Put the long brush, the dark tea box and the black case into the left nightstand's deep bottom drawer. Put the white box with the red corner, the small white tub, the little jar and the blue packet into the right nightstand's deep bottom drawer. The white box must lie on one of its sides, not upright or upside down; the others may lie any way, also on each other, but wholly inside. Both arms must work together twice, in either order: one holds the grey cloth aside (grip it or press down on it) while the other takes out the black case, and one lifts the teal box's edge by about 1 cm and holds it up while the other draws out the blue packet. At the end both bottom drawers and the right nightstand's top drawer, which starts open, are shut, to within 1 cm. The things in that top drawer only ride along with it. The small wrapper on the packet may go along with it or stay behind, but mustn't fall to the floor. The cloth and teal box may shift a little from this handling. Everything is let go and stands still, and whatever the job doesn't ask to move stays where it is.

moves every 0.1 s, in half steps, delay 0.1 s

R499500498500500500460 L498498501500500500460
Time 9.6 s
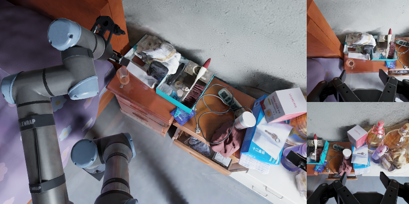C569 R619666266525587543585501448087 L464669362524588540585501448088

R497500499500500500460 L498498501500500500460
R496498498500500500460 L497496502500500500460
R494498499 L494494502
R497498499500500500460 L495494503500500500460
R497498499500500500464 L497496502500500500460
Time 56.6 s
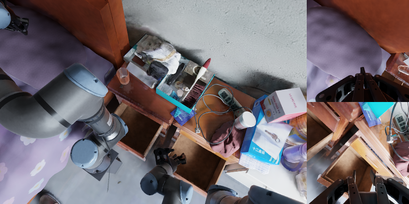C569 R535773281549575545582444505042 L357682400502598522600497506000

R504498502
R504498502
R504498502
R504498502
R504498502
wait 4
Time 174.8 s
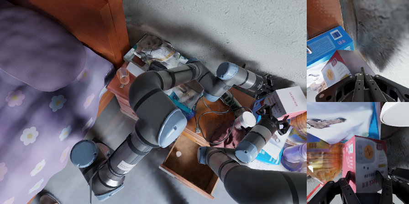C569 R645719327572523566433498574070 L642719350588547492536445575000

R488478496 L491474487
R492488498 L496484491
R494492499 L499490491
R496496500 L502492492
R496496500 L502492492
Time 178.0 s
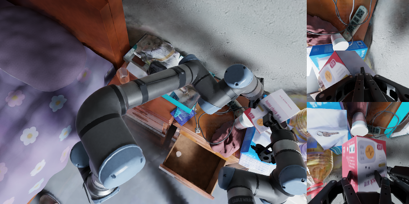C569 R624698312528555579417473549064 L613700334562577510526466590000

R466484481492486517490 L462484467492490513500
R465484480492486517490 L461484466492490513500
R469486482492488517490 L465486468493492512500
R468488480493488514490 L465488468493492512500
R467490478493490514490 L466492465495494510500
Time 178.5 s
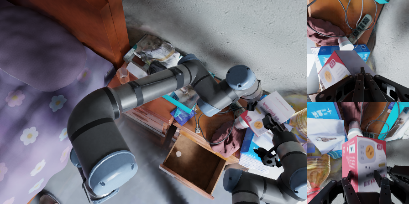C569 R620696309519560578417468545063 L608698331557582511523472593000

R466492477493492514490 L464494463495496510500
R463494476493492514490 L462496463494496509500
R462494475493492514490 L462496463492496510500
R462496475493492514490 L461496461492496510500
R462496475493492514490 L461496461492496510500
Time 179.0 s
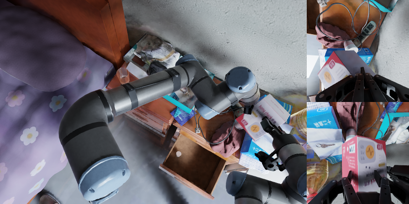C569 R615696305511565576417464543062 L602698326551585510522476594000

R470496479493494512490 L469496467495498508500
R469498477493494512490 L471500466495498508500
R470502476494496509490 L471502466496500505500
R468504473494496509490 L469506463496500505500
R467506471495496510490 L468508461496500505500
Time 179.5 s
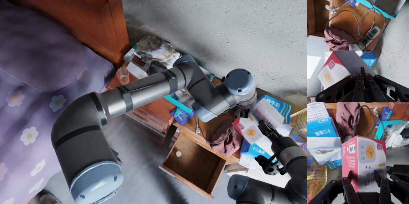C569 R611696302505568573418460542061 L597698322547588509521479595000

R464510471493496512490 L465510461496500505500
R464512471493496512490 L465510461496498505500
R464512471493496512490 L465510461496498505500
R464512471494496509490 L466508462496498505500
R464512471494496509490 L468510461496500505500
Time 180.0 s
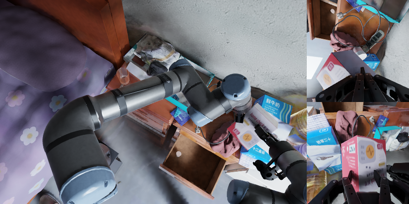C569 R606697297500571571420458542060 L592700317545589507521482596000

R464514471494496509490 L468512461496500505500
R464516471494496509490 L468514461496500505500
R466516470494496509490 L468514461
R466518470494496509490 L468516461496500505500
R466518470494496509490 L468516461
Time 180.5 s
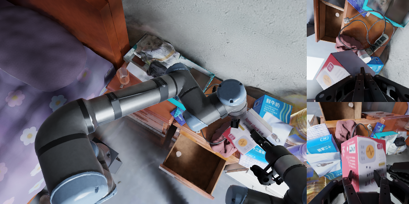C569 R602699293496573568421456543060 L587703313542591506521484596000

R466518470494496509490 L468516461496502505500
R467518471495496508490 L469516463
R467518471495498508490 L469516463
R467520471495498508490 L470516465498502504500
R467520471495498508490 L469518463
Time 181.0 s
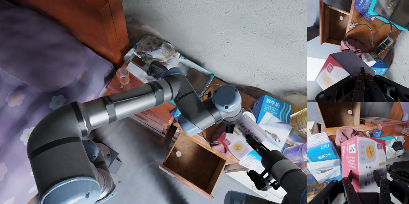C569 R597702288492575566422454543059 L582706308540592504522486597000

R467522471495498508490 L470518465
R467522471494498509490 L470520465498500504500
R467522471494498509490 L472520464
R467522471493496507490 L472520464
R469522470494496506490 L472518464497500502500
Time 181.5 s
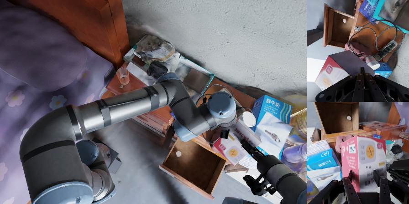C569 R593705284488577563424452544059 L577709303538593503522487597000

R470522472494496506490 L473518465
R470524472495498508490 L473520465497502502500
R470526472495498508490 L473520465
R470526472495498508490 L473522465
R469526470494498506490 L473522465498502501500
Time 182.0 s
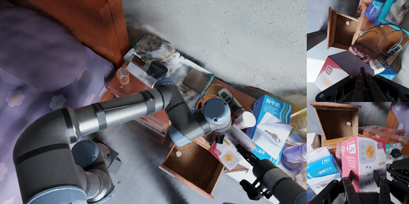C569 R589709280485578561425451544058 L573713299536593502523489597000

R469526470494498506490 L470522465
R469526470494498506490 L471522466498502501500
R471526474494498506490 L472522468
R471526474494498506490 L472524468499502503500
R472528475494498506490 L473524470
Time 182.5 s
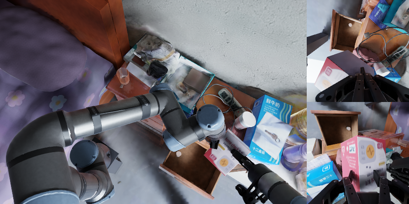C569 R585713275482579558426450545058 L568717294535594501523490597000

R471530474495498508490 L473526470499502503500
R471530474495498508490 L473526470
R471530474495498508490 L473526470498502501500
R471530474494498506490 L473528470
R472530475494498506490 L473528470498500501500
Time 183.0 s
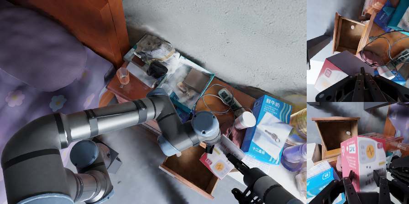C569 R581717271479580556427449546057 L564721290533594501524491597000

R472530475494498506490 L476526470
R475532476494498506490 L476528470498500501500
R474534479493498507490 L477530472
R475534480493498507490 L476530475498502501500
R475536480493498507490 L476532475
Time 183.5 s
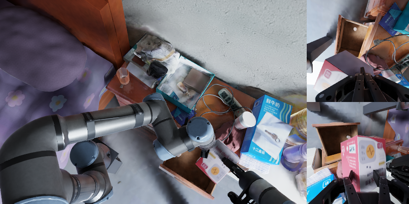C569 R577722268476581553428448547057 L560726286532595500524492597000

R475536480493496507490 L476532475
R475538480494496506490 L476534475498502501500
R475538480494496506490 L476534475
R476536482494498506490 L478532476
R480538487494498506490 L481534481
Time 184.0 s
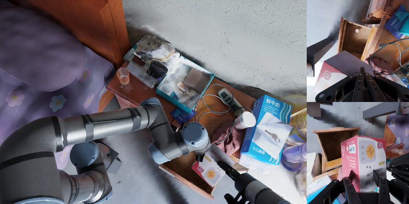C569 R574727265473582550429448548056 L556731283531595499525492596000

R482540490494498506490 L482536488500502500500
R485542495493496507490 L486540493
R486544497493496507490 L487542494
R487546499493496507490 L488546496
R488546500493496507490 L489546498500502500500
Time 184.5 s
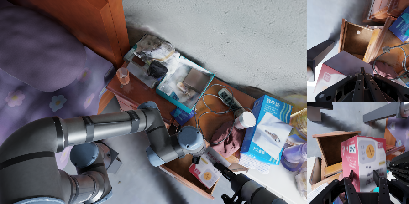C569 R571733264470583547430447549055 L553737281531595499526493596000

R488546500493496507490 L487546499
R488544500493496507490 L489542498
R491544504494496506490 L490542499
R492546505494496506490 L492544503500502500500
R493546507494496506490 L493544504
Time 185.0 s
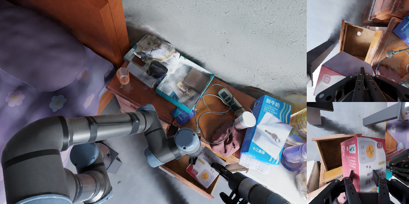C569 R570740264466584543431447549054 L551744281531595499526493596000

R494548509494496506490 L494546506
R494548509493496507490 L494546506
R494548509493496507490 L494546506500502500500
R495548510493496507490 L494546506
R495546510494496506490 L494546506
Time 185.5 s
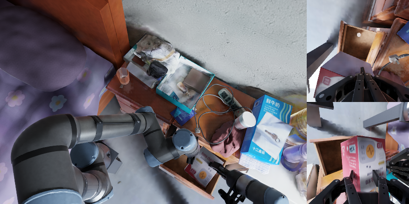C569 R569747265462584539432446550053 L550751282530595499527492596000

R495546510494496506490 L494546506502502499500
R495546508496496505490 L497546507
R495548508495498503490 L497546507
R495548508495498503490 L499546506
R495548508 L499546506502502499500
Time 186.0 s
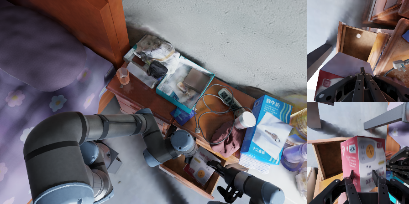C569 R568754267459584536433446550052 L549758283530595499528492596000

R497548509495498503490 L499548506
R497548509496496505490 L499548506503502498500
R497546509498496504490 L499546506
R497546507 L499546506
R499546506 L502544506503502498500
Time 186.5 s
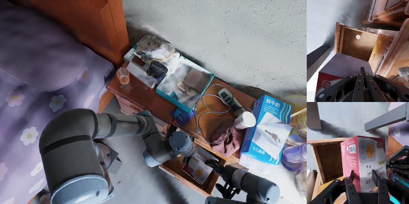C569 R568761268458584533433446551052 L548766284531595500528491595000

R499546506 L503546505
R500548504 L503546505
R500548504498500501490 L503548505503502498500
R500548504 L503548505
R500548504 L503548505505502497500
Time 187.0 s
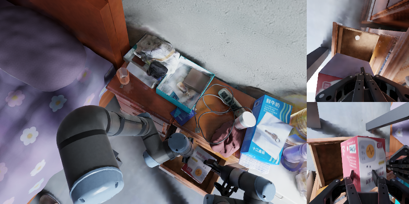C569 R568769269457584533433446551052 L548773285531595501529489595000

R500546504 L502546503
R500546504 L505546504
R500546504 L505546504503504498500
R502546506 L505546504
R502548506 L506546506503504498500
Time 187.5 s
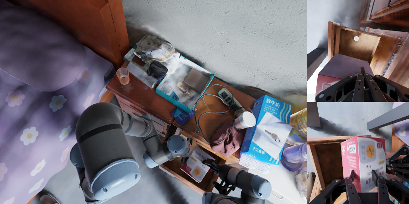C569 R569776270457584532433446551051 L549780286532595503530487595000

R504548507 L506546506
R503548508 L507546507
R503548508 L507548507503502498500
R503544508 L506546506
R503544508 L509546506503502498500
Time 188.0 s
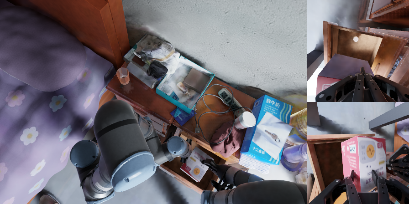C569 R569783270457584532433446551050 L549787287532595504531486594000

R503544508 L509544506
R503546508 L509546506502502496500
R503546508 L509546506
R503548508 L509546506
R504548507 L509546506502502496500
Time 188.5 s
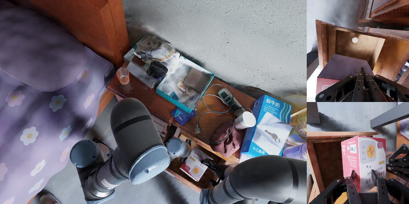C569 R570790271457584532433446551048 L550795288533594505531484594000

R504548507 L509546506
R504546507 L509544506
R503546508 L508546505
R502546506 L507546503
R500546504 L506546501
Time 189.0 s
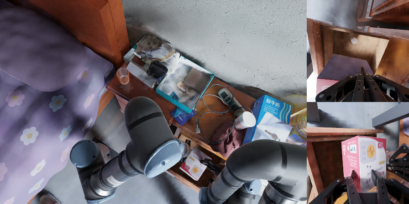C569 R571798272457584532433446551048 L550802289534594505532483593000

R500546504 L506548501
R500546504 L506548501502500499500
R499548503 L506548501
R499548503 L504548502
R499546503 L506546501
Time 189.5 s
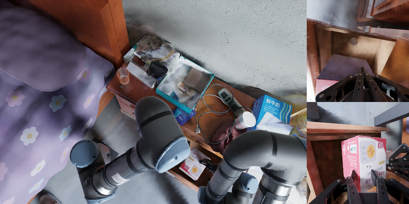C569 R571805273457584532433446551047 L551809290534594506532483593000

R499546503 L504546500
R499546503 L504546500
R498546501 L504546500
R498546501 L503546498
R498548501 L503548498
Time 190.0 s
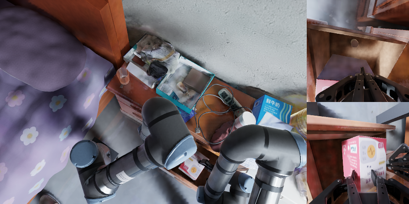C569 R571812273457584532433446551046 L551816290534594506532482593000

R498546501 L503546498
R498544501 L503546498
R498542501 L503542498
R498534501 L503536498
R500532500 L504532500
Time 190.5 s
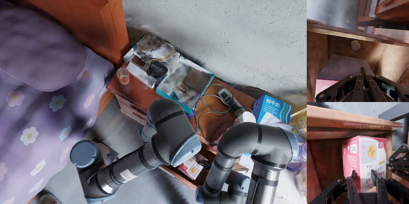C569 R571819273457584532433446551046 L551823290534594506532482593000

R500528500 L504528500
R499526503 L504526500
R498524501 L503524498
R498524501 L503524498
R498522501 L503522498
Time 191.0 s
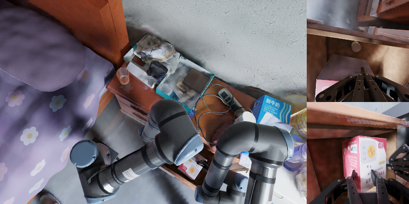C569 R571824273457584532433446551046 L551828290534594506532482593000

R498520501 L503520498
R498516501 L503518498
R499514503 L503514498
R499512503 L503514498
R499512503 L503512498
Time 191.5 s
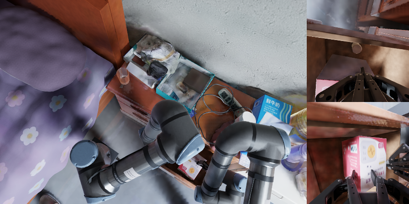C569 R571827273457584532433446551045 L551831290534594506532482593000

R498510501 L503510498
R498510501 L504510500
R498506501 L504506500
R498506501 L504506500
R498506501 L504506500
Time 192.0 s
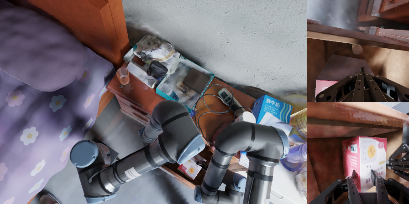C569 R571828273457584532433446551044 L551833290534594506532482593000

R498506501 L504506500
R499506503 L504506500
R499506503 L504506500
R499506503 L504506500
R499506503 L503506498
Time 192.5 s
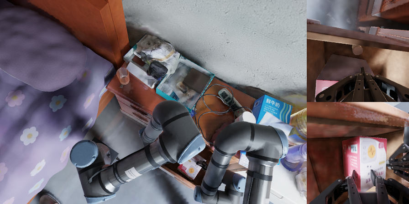C569 R571829273457584532433446551044 L551834290534594506532482593000

R498508501 L503506498
R498508501 L503506498
R498506501 L503506498
R498504501 L504504500
L504502500
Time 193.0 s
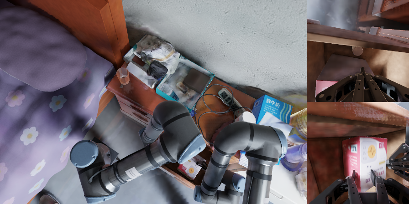C569 R571831273457584532433446551043 L551835290534594506532482593000

L504500500
L504500500
L504500500
L504498500
L504498500
L504498500
R499498503501498502516 L501496502
R499496503501498502516 L498494504
R500494500501498502516 L493486507
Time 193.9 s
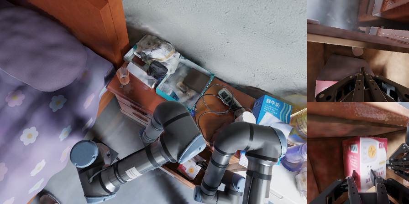C569 R571831273457584532433446551043 L551835290534594506532482593000

R503490501501500502516 L489482509
R504488500500500500514 L487478513
R503488498 L487480513
R508462495 L484454508
R512436492 L479430504
